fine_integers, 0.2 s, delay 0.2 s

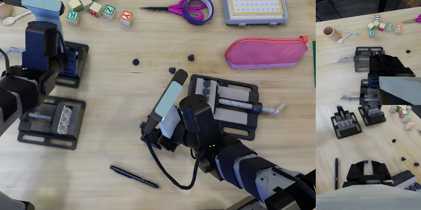R 254 -33 37, 40 64 -65, 87 -50 5, 32. L 446 173 75, 70 -11 -70, -18 -98 -2, 15. Camera 8 -2 859, 33 -7 -94, -1 -100 7
25441,-3322,3735,-22006,-13057,-10422,3160,44563,17280,7492,28404,-2608,11857,1474

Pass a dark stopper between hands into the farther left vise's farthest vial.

25421,-3319,3736,-22008,-13056,-10420,3196,44869,17257,7889,28307,-2507,11897,956
